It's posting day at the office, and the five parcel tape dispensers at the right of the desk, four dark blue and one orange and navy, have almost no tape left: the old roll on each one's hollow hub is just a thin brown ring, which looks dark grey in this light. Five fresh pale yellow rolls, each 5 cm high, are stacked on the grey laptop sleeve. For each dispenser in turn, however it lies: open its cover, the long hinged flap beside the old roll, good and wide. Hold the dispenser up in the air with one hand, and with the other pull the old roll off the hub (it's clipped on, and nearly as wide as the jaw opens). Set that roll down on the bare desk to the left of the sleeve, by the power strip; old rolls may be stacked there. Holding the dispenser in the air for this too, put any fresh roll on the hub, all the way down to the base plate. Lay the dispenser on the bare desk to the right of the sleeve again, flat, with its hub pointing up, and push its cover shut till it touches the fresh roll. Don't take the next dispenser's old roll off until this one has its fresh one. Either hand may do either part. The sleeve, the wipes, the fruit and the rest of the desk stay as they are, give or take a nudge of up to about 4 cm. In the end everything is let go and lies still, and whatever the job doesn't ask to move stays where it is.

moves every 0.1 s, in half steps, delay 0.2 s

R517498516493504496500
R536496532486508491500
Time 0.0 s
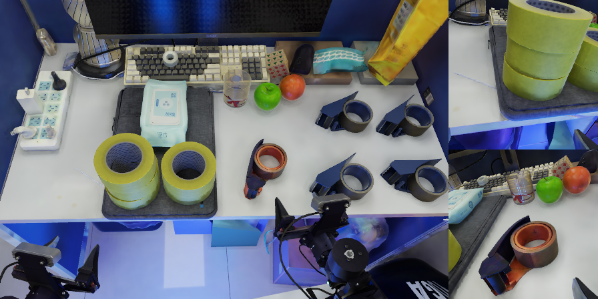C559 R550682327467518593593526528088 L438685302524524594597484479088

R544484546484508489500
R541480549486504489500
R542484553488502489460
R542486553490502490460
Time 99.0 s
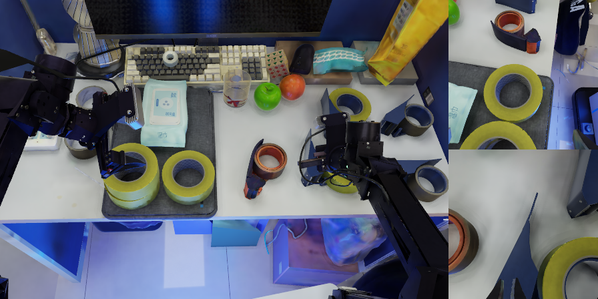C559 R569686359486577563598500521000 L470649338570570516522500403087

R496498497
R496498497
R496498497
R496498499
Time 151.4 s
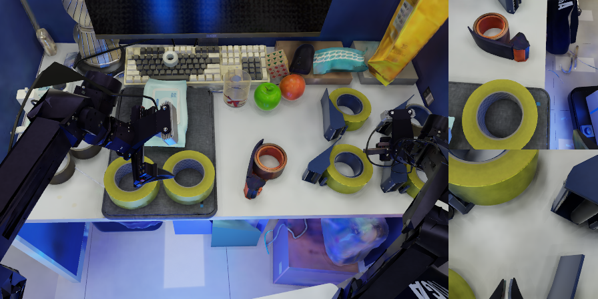C559 R617704375490577563599502512000 L484661338571570508512499401087

R571504502500534498500
R571506500498540498500
R562506498498538500500
R555506493498536500500
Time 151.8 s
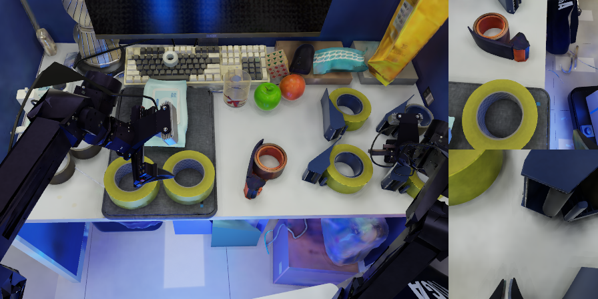C559 R626705376501576565600501496000 L484661338571570508512499401087

R547506489498530500500
R542510486496526497500
R531484486495516497500
R521456486495510497500
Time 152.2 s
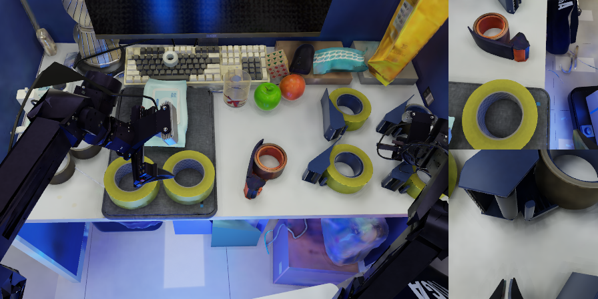C559 R633704377511575565598503481000 L484661338571570508512499401087

R520438504496512499500
R517432526500512498500
R522458541498514500500
R525482550498516502500
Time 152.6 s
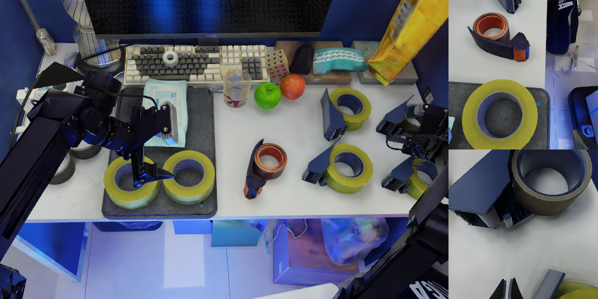C559 R637693378517575564596501474000 L484661338571570508512499401087

R528500553496516501500
R529502551498514500500
R522502531498510500500
R520506524498508500500
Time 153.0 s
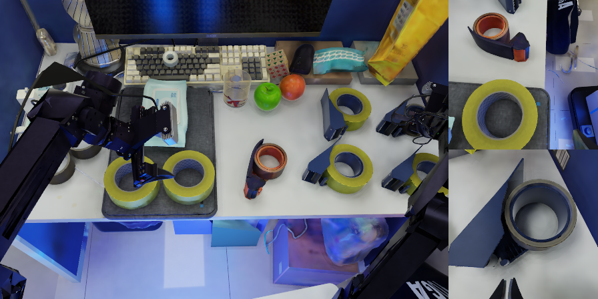C559 R641690390521575563594501467000 L484661338571570508512499401087

R519504528498508498500
R518504530498508498500
R516504524498508500500
R512504511
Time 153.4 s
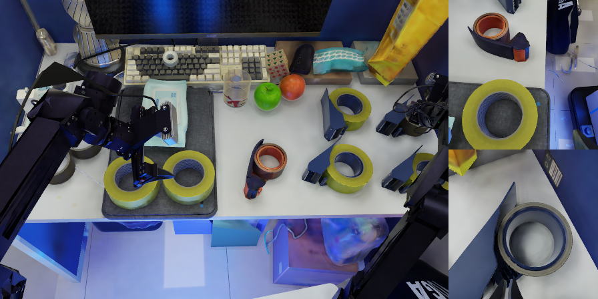C559 R644690396523575562593501464000 L484661338571570508512499401087

R511506506
R513506509498506498500
R514506511498506498500
R512504511
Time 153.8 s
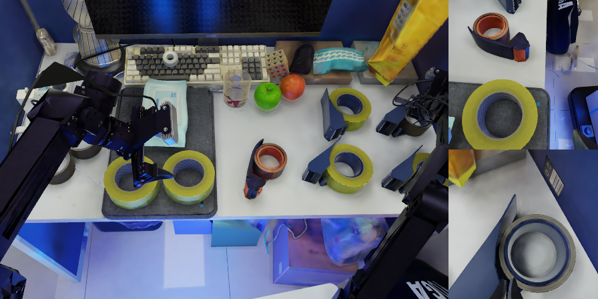C559 R645689399524575562593502462000 L484661338571570508512499401087

R512504513
R512504511498504498500
R507506504
R506506499
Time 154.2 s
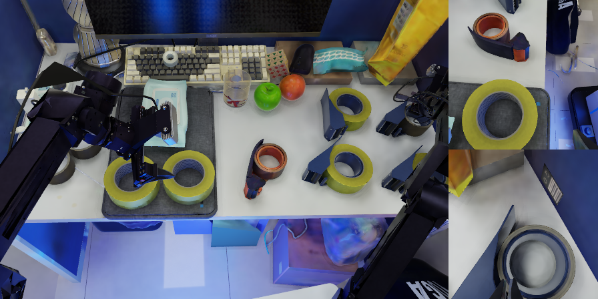C559 R646689402525574562592502461000 L484661338571570508512499401087

R506504499
R506504499
R507504497
R505504497
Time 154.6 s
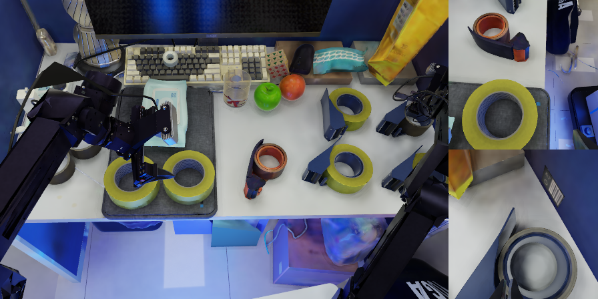C559 R646690402525574562592502461000 L484661338571570508512499401087

R505504497
R502502498
hold
hold
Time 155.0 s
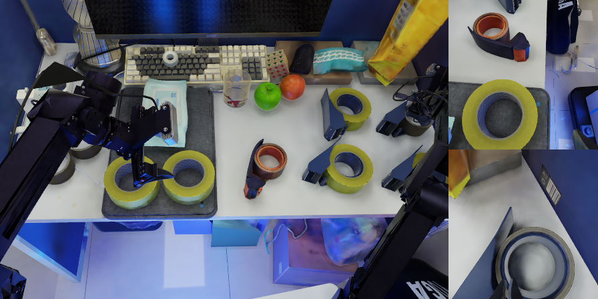C559 R646690402526575561592501460000 L484661338571570508512499401087

R512506523502504498500
R521512545504508499500
R525522558507510497500
R525526560507510497500
R522532551505508497500
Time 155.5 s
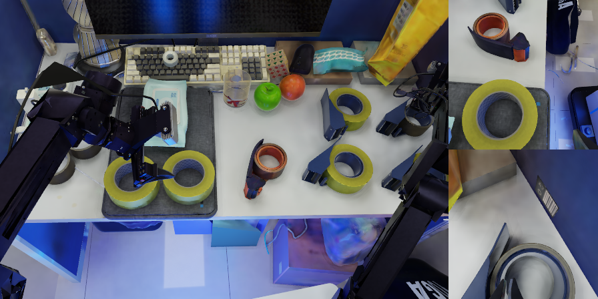C559 R650692409529573562590501457000 L484661338571570508512499401087

R517536538502506500500
R511540518495504503500
R505542505491504504500
R488532508493494503500
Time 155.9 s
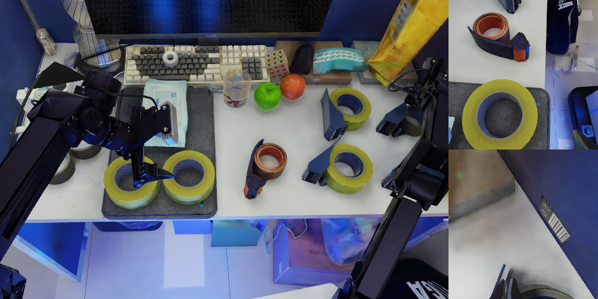C559 R653700417532572562588501453000 L484661338571570508512499401087

R476520516498484502500
R456514526502470498500
R440510533507460497500
R433506529507456497500
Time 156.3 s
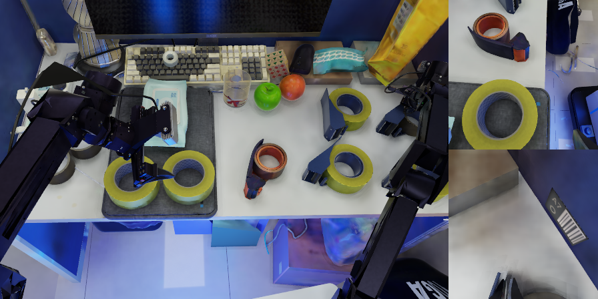C559 R651704419528573563591501458000 L484661338571570508512499401087

R432498523509454498500
R436492516509454498500
R436492512511454498500
R447494508508464500500
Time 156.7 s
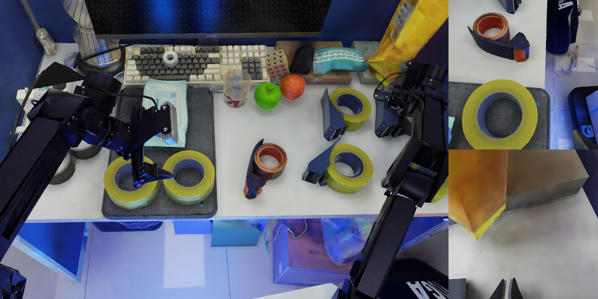C559 R640706424511569571599501483000 L484661338571570508512499401087

R458496504506472501500
R478468500502482500500
R491442496500490500500
R497426477504488501500
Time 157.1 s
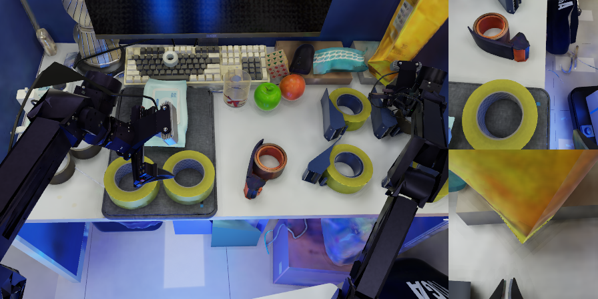C559 R634704424499567574600502499000 L484661338571570508512499401087

R499426455506484501500
R502440437508480502500
R500456431510476500500
R493468433512474500540
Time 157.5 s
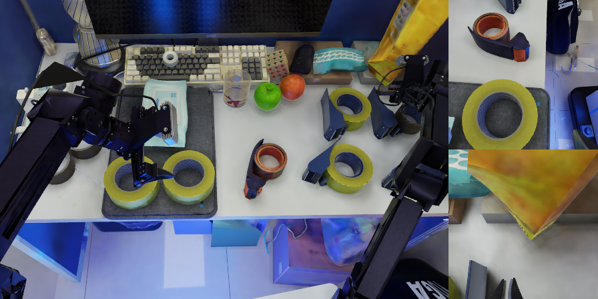C559 R634693417493566575600503506000 L484661338571570508512499401087

R491468435514474501540
R491470435515474499540
R492472437515476499531
R491476462511482498518
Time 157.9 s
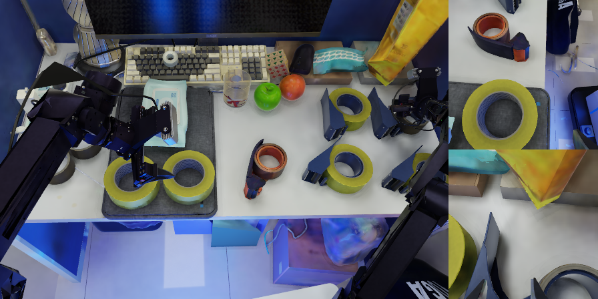C559 R634691404482562576598504519042 L484661338571570508512499401087

R490478467510484500507
R487482465510484500500
R487482463508486502500
R494482470508488500500
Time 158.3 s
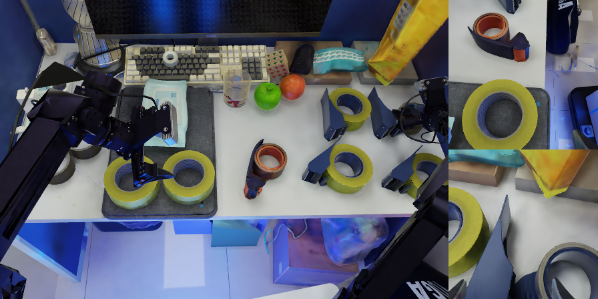C559 R633689396476559577596503528059 L484661338571570508512499401087

R491484484506490501500
R489488485506492501500
R489488484506492501500
R493484482506492501500
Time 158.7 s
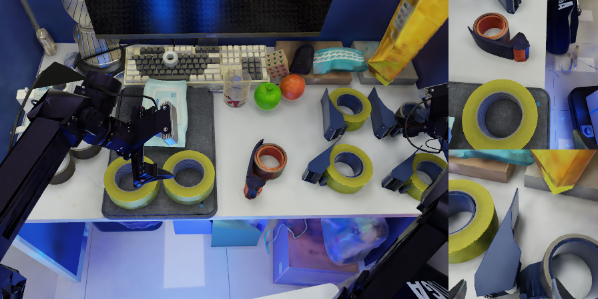C559 R633688392473558577595503531059 L484661338571570508512499401087

R493484482506492501500
R491486482506492501500
R489488482505492503500
R490488488504494503500
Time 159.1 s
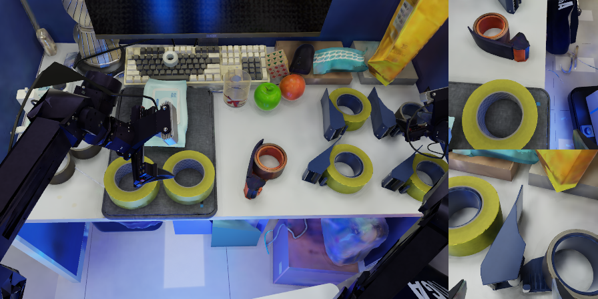C559 R634688389471556577594502533059 L484661338571570508512499401087

R491488494504494503500
R490488498504494501500
R492488498504496501500
R492488498
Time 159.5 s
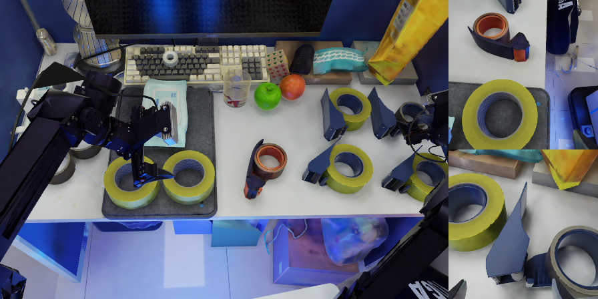C559 R633687387470556577594502535059 L484661338571570508512499401087

R492488498
R494490501
R498496500
hold
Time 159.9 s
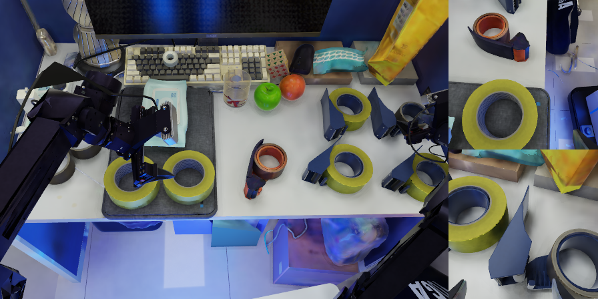C559 R633686387469555578593502536059 L484661338571570508512499401087

hold
hold
R493522505500490500500
R488546508500480500500
R485564513498480502500
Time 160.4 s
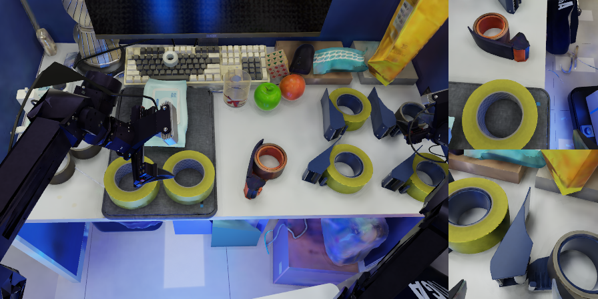C559 R632686387468554578593501538059 L484661338571570508512499401087

R483564513498486502500
R487546516500490500500
R493526513502494498500
R496522511
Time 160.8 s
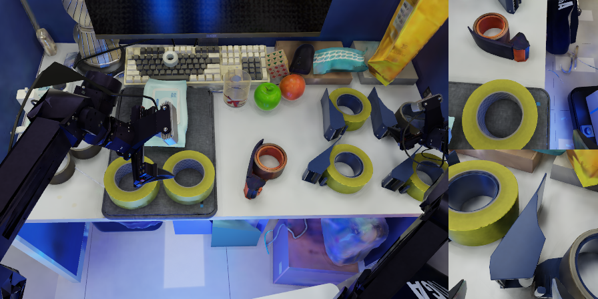C559 R630696389460555573588503547059 L484661338571570508512499401087

R495522513
R491528513
R492526509
R496522509
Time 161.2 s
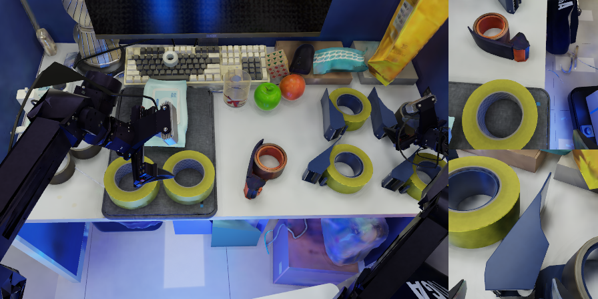C559 R629699391459554573588501548059 L484661338571570508512499401087

R498522510
R496524509
R496522509
R498520508
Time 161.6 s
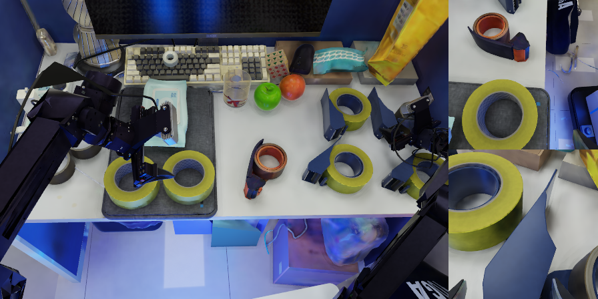C559 R628701393459554573587501549059 L484661338571570508512499401087

R501516504496502501460
R502514500496502499460
R502512500496502499460
R502512500498502500460
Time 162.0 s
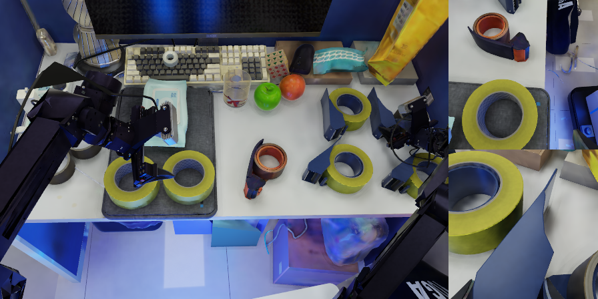C559 R628703394458554573587501549043 L484661338571570508512499401087

R500512500498502500460
R502510500498502500460
R502510498
R502510498
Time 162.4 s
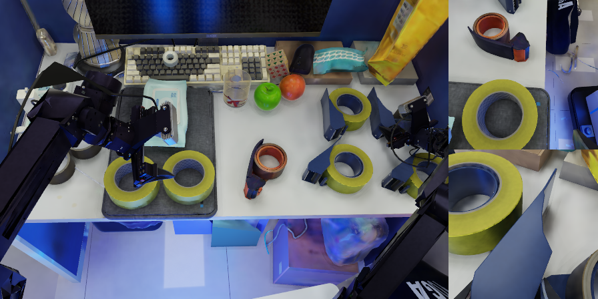C559 R628703394458553574587501549043 L484661338571570508512499401087

R500510498
R500510498
R502508498
R502508498
R502508498
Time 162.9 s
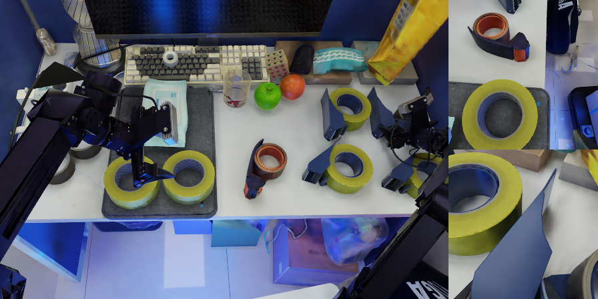C559 R628703394458553574587501549043 L484661338571570508512499401087

R500508498
R501496496500502502490
R503482495504502503490
R502464488513500507490
R503444484520500510490
R492420478520494510490
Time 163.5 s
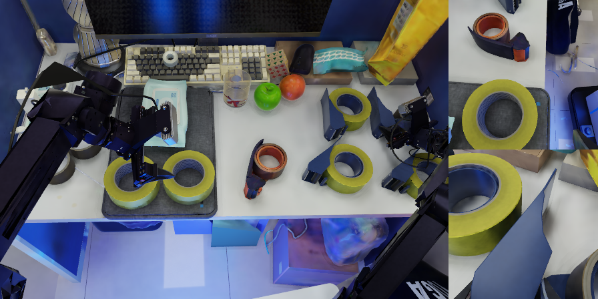C559 R628703393459552575588500548043 L484661338571570508512499401087

R480400478519488508490
R456394475520478504490
R443404470518470504490
R432422464516468503490
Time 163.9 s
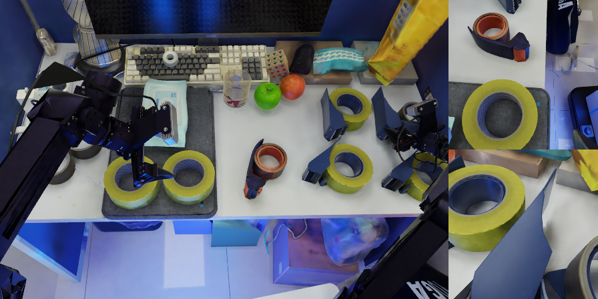C559 R627694388457548576588503548043 L484661338571570508512499401087

R426428463516466503490
R416430463517464506490
R417436465517464506490
R419442465517466506490
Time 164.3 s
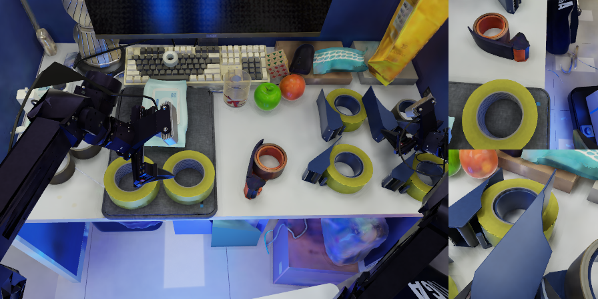C559 R616688380445549568579503562043 L484661338571570508512499401087

R419446465519468506490
R419446467519468506490
R419448467519468508490
R419450467518470510490
